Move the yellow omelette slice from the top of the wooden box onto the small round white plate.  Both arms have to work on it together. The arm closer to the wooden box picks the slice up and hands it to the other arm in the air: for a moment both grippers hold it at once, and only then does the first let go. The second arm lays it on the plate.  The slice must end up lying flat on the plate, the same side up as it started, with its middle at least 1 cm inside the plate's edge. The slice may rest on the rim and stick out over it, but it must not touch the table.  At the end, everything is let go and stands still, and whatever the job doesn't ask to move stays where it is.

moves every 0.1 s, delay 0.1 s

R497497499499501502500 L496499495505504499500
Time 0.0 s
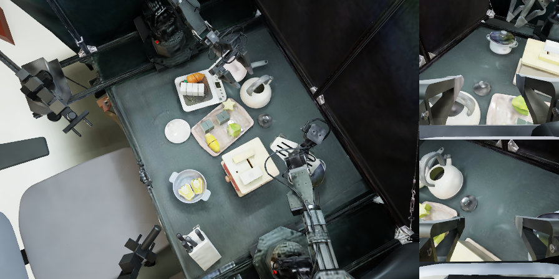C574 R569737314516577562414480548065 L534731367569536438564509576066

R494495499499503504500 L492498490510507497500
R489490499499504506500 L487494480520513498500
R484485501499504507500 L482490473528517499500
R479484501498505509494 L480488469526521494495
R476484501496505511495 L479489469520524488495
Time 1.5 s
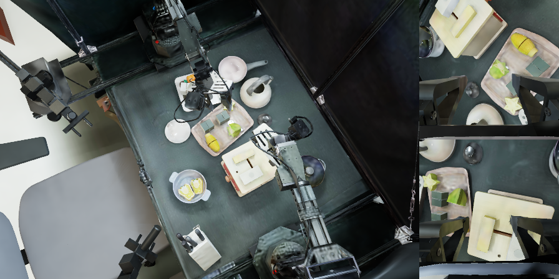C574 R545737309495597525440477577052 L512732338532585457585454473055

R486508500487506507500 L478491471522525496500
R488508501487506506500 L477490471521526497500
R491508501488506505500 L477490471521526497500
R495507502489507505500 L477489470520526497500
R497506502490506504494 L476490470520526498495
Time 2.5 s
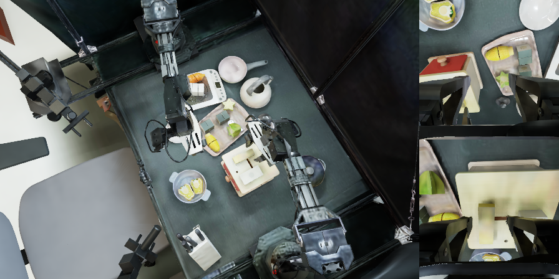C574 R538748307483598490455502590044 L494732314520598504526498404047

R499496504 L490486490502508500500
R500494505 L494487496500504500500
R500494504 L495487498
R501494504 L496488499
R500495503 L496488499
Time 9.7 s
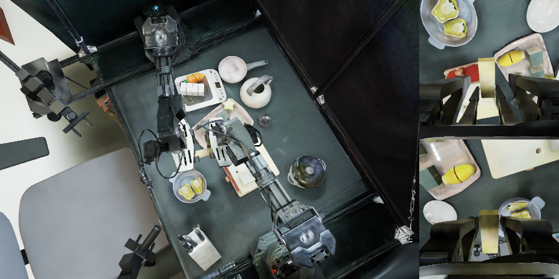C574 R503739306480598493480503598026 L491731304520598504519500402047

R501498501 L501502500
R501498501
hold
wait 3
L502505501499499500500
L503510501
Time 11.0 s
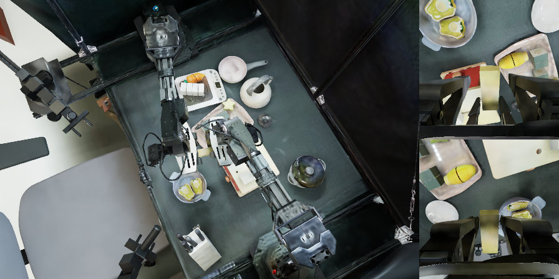C574 R503738306480598494481502598026 L493738304521598505520501402047

L501502504
L501502503499498499500
L500498503
L500496503
L499495502
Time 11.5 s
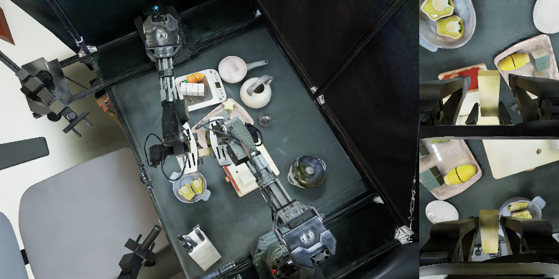C574 R503738306480598494481502598026 L494741305521598505521500402047

L499495502
L499495502
L499495502
L500497501
hold
hold
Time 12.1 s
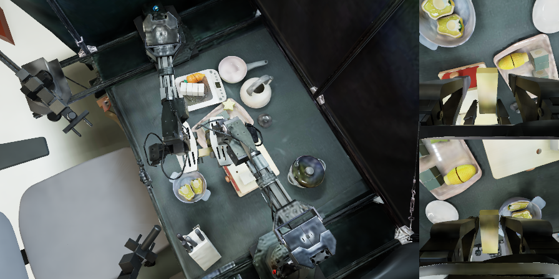C574 R503738306480598494481502598026 L494740305522598504521500402047

hold
L499499500499500500468
L500499500499500500468
L500500500500500500481
L499500501500500500490
L500500501500500500490
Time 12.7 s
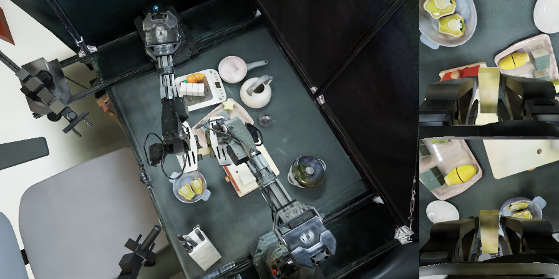C574 R504738306480598494481502598026 L494739305522598503521498402026

L500500501500500500490
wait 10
R500500499500500500516
R501500499500500500516
R500500499500500500511
R500501500 L500500497
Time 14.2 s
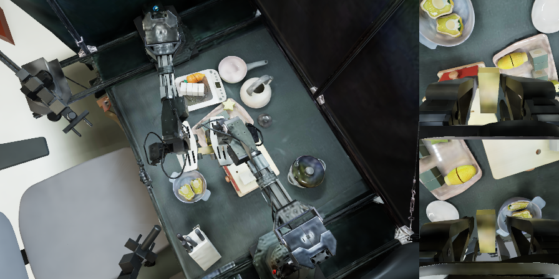C574 R504738306480598494481502598040 L494739306522598504522499402026

L500500498
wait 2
R506491500
R511479501
R527472492 L491507508
R540470483 L482513516
R545480473 L467524530
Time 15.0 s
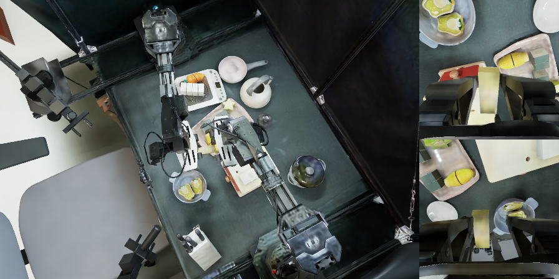C574 R509732304480598494480502598042 L493740307522597503522498403026

R542492469 L458529538501501501490
R533500473 L453533543
R526502479 L453536546
R514504489 L459540543
R507504496 L466543539
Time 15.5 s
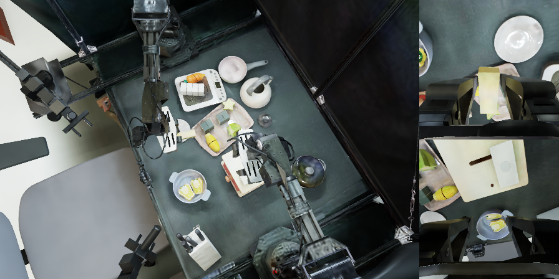C574 R524727292480598495481501598042 L475753324521598504523499403026

R502504500 L478545531502501501490
R501504501 L487545524
R501503501 L496542517
R501503501 L500539512
R502503501 L501535510
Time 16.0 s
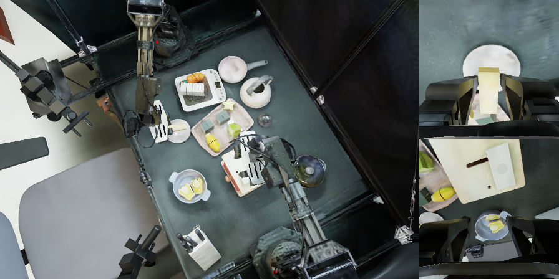C574 R525727292480598495481501598042 L467770335520598503522498403026

R501503501 L502529508
R500503500 L501521508503500499490
R500503500 L501515507503500499490
L501511506503500500490
L501510505503500500490
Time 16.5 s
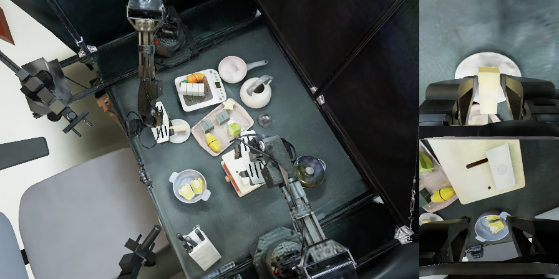C574 R525728292480598495481501598042 L467775336520598502522498403026

L501510505503500500490
L500507504
L500504503
L500502501
hold
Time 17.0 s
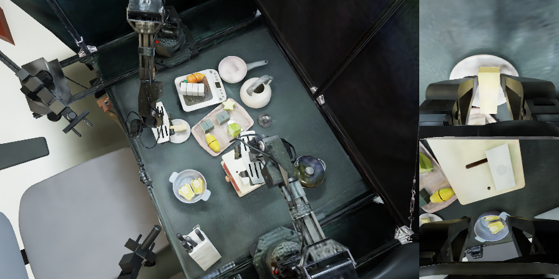C574 R525728292480598494481502598042 L467777337520598505522500403026

hold
hold
hold
L500500500500500500514
L500500500500500500511
L500500500500500500507
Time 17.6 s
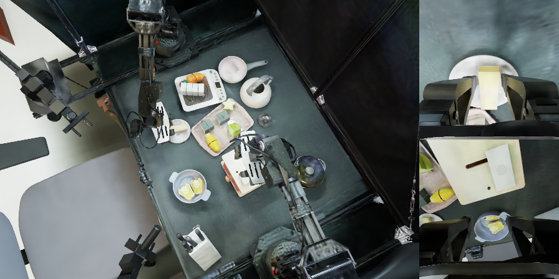C574 R525728292480598494481502598042 L467777337520598505522500403032

hold
hold
hold
L498490499
L496480499
L493466497
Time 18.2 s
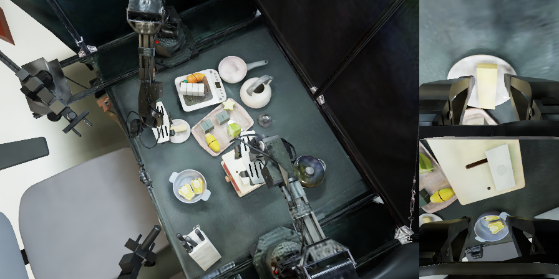C574 R525728292480598494481502598042 L467777338520598506523502403036

L490454493
L490456493
L492463493
L495476494
L497485495
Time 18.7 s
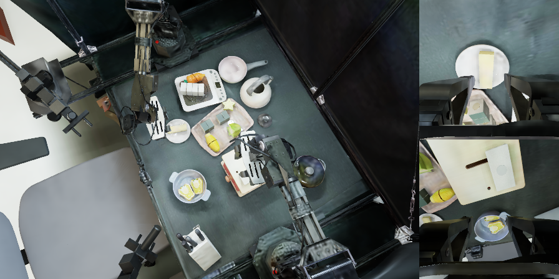C574 R525728292480598494481502598042 L464763338520598507523502403036

L497491495
L497492495
L498492495
L499494496
L500496497
